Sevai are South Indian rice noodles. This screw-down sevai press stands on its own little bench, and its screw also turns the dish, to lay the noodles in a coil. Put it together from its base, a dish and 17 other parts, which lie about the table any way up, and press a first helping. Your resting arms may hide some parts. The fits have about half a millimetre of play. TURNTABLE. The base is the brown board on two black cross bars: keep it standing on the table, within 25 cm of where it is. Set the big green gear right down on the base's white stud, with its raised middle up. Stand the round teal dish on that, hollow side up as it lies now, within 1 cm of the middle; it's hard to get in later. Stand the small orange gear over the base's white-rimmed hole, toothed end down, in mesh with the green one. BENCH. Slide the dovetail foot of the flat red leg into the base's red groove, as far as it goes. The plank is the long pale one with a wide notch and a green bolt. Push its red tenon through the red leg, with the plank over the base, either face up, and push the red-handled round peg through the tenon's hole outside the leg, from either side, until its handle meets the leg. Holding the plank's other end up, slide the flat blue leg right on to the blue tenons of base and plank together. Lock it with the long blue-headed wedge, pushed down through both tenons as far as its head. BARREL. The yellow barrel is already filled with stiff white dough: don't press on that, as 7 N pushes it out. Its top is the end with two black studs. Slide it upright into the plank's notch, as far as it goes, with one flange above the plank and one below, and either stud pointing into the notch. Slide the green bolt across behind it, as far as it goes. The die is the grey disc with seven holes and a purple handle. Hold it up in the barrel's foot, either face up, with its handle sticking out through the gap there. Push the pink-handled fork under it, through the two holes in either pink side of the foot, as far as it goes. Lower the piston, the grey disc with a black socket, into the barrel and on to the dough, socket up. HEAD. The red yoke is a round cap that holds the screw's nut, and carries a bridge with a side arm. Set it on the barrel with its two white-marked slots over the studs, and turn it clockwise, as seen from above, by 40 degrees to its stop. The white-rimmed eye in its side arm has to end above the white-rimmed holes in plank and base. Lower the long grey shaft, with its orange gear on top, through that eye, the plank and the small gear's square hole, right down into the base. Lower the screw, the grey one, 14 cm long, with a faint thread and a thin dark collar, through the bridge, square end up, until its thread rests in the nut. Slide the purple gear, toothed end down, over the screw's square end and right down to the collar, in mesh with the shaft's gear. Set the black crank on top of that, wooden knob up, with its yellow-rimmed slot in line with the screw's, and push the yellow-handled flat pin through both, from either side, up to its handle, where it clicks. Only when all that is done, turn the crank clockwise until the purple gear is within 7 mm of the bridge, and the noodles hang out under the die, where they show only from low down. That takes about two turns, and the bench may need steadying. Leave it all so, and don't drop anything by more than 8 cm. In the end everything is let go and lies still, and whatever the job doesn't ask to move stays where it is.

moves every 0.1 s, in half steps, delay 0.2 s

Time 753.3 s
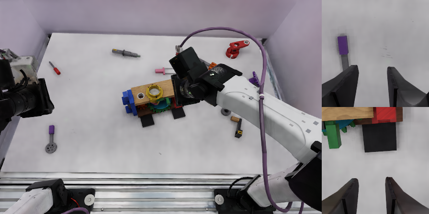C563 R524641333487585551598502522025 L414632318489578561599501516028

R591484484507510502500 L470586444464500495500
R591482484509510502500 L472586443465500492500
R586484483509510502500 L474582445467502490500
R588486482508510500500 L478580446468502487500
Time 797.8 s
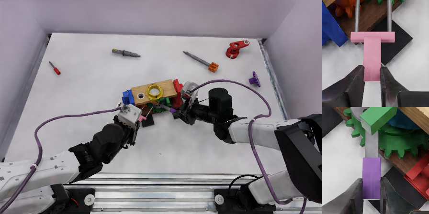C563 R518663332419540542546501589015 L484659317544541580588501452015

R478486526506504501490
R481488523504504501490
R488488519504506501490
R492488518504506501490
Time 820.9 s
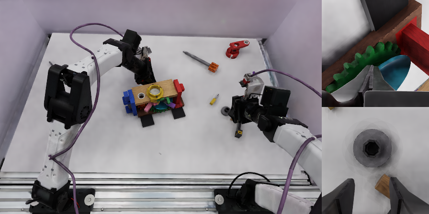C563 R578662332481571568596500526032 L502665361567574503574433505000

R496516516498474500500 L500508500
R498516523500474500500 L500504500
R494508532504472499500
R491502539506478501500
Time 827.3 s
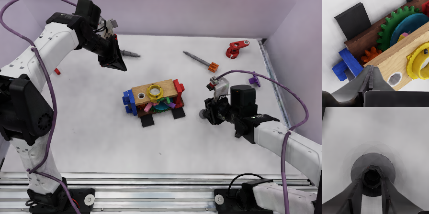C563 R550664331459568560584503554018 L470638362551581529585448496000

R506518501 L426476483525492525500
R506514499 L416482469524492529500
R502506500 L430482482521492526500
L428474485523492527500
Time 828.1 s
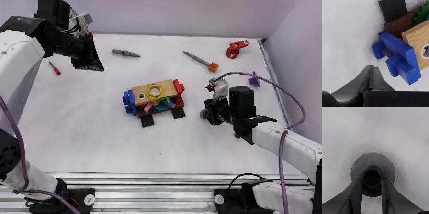C563 R551666332461569561585501552018 L453627353536581546592462494000

L427492473520490530500
L415502457518488533500
L429500470515490527500
L429494472517488529500
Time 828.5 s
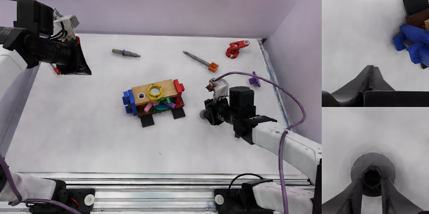C563 R551666332461569561585501552018 L444624346527580553595470495000

L431500470518488531500
L420512452514486534500
L417512446514484534500
L423504455516484531500
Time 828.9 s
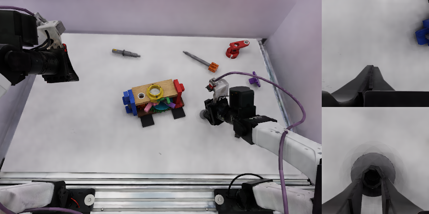C563 R551666332461569561585501552018 L436622338518578560598479498000

L434510465513486528500
L444516475508488525500
L453518487505490521500
L461518491505492519500
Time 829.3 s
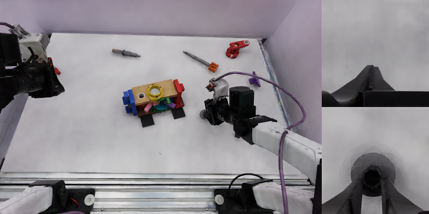C563 R551666332461569561585501552018 L427621328507574566599488503000

L463516493504492517500
L466516494504492516500
L468512494504492516500
L470514495504492516500
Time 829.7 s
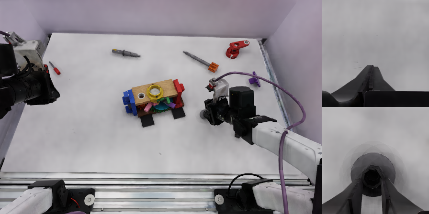C563 R551666332461569561585501552018 L425622325503573568600492505000

L470516495503492514500
L470516497501492514500
L472512503501494512500
L475510508501494512500
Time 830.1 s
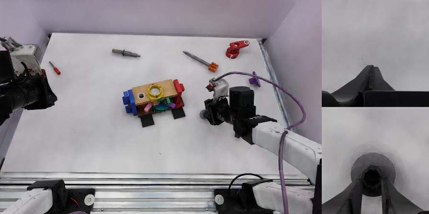C563 R551666332461569561585501552018 L423623322500572569600494506000

L478512510500494510500
L480512509500496510500
L482512509500496510500
L482512509500496510500
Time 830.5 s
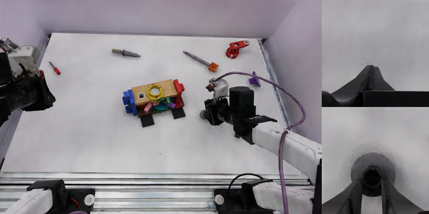C563 R551666332461569561585501552018 L422623321499572570600495507000

L483510508500496510500
L487506507499496506500
L491502506
L497504505
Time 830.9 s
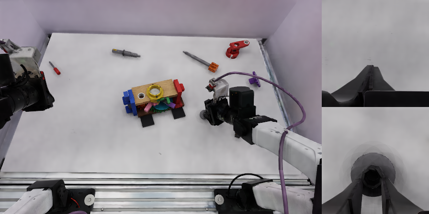C563 R551666332461569561585501552018 L420624322496572570600498508000

L500504502
hold
hold
hold
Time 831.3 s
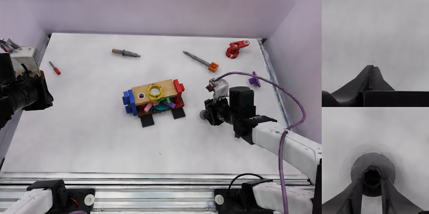C563 R551666332461569561585501552018 L419624323494572570600500509000

hold
R500506500
R500512500
R500512500
R500518500
R500524500
R500522502
R500520502
R499512504
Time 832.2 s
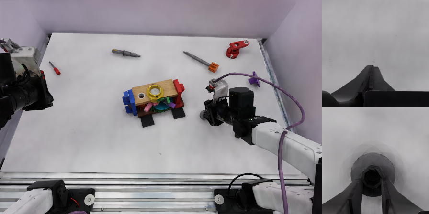C563 R551667331461569561585502552018 L419624323494572569600500509000

R499508504
R499510502
R500510502
R500510502
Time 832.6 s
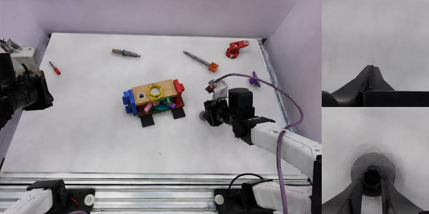C563 R551668331461569561585502552018 L419624323494572569600500509000

R500506500
hold
hold
hold
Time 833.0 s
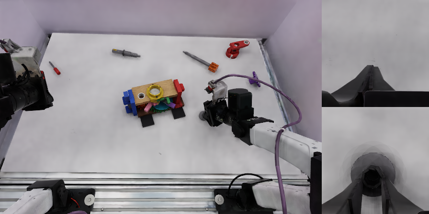C563 R551669332461569561585501552018 L419624322494572569600500509000

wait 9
R500502498
R500500500
R500500500500500500514
R500500500500500500513
R500500500500500500512
hold
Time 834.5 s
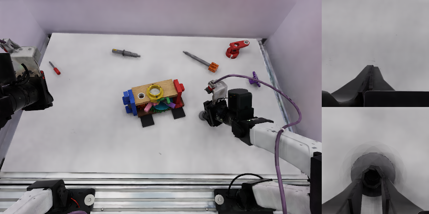C563 R551669332461569561585501552023 L419624322494572569600500509000

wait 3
R503492495
R508486490
R513474478
R519462470
R523456468
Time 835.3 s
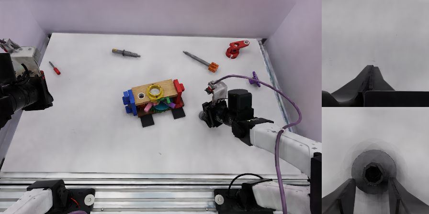C563 R551669331461569561585502552030 L419624323494572569600500509000

R526462465
R521482470
R513496478495498497500
R509506485495496497500
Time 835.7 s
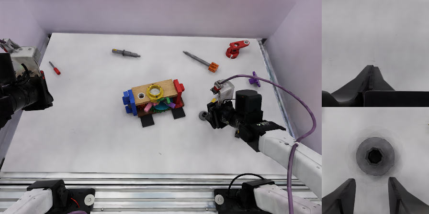C563 R553662328461567563586502552030 L419624323494572569600500509000

R508506490
R507502494
R507500496
R506500499
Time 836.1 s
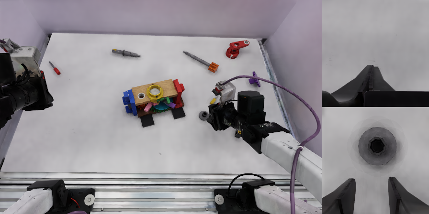C563 R554662326460568561585502552030 L419624323494572569600500509000

hold
hold
hold
hold
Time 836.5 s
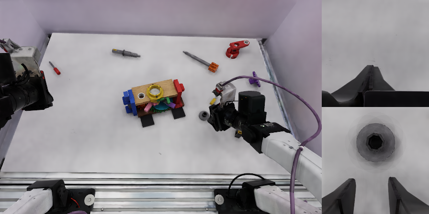C563 R555662325461569561585502553030 L419624323494572569600500509000

R496504509500504498500
R490512519497508497500
R486520528497510497500
R485522539497512497500
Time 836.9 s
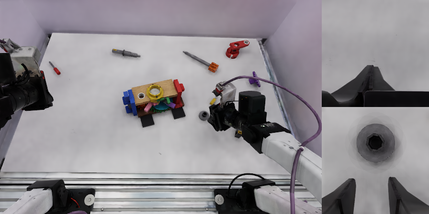C563 R555662325460569561585502553030 L419624323494572569600500509000

R487512547503512497500
R490494550508512498500
R488484552512510499500
R489482554515510501500
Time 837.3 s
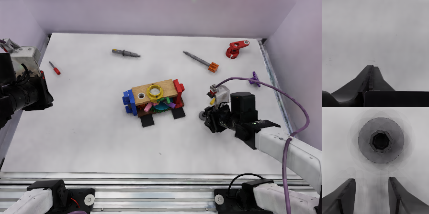C563 R553669325463575556585503552030 L419624323494572569600500509000

R488486552513508501500
R487492548511508501500
R487492548511508501500
R487486547513508501500
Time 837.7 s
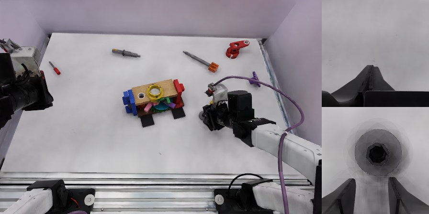C563 R553670327464574557586503551030 L419624323494572569600500509000

R490482542513506501500
R491478539513506501500
R491478537511506501500
R493478537511506501500
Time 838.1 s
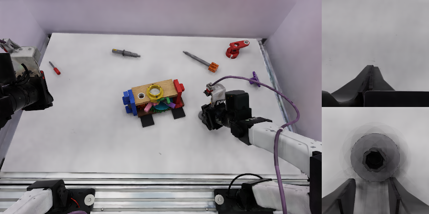C563 R552672329465574557586502551030 L419624323494572569600500509000

R492478535511506501500
R493482531509506502500
R497488519506504501500
R500496508
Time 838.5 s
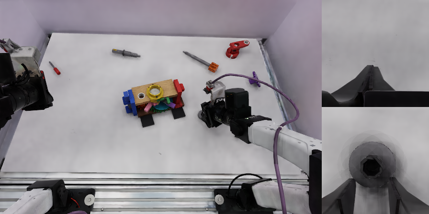C563 R551670331465572559587501550030 L419624323494572569600500509000

hold
hold
hold
hold
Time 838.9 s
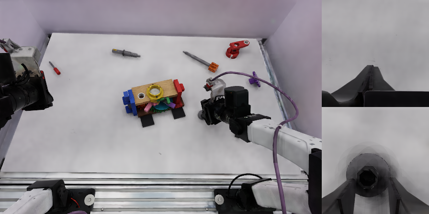C563 R551669333466571562587500549030 L419624323494572569600500509000

hold
R500502498500500500470
R500502498498500500470
R500502498498500500481
R500502498498500500483
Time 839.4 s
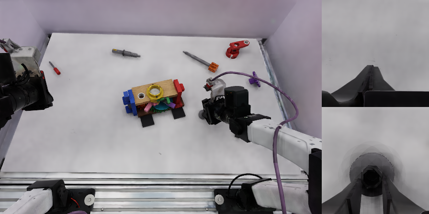C563 R551669333466571562587500549018 L419624323494572569600500509000

R500502498498500500483
R500502498498500500483
R500490498
R501478498
R501462498
R501446496
R502438493
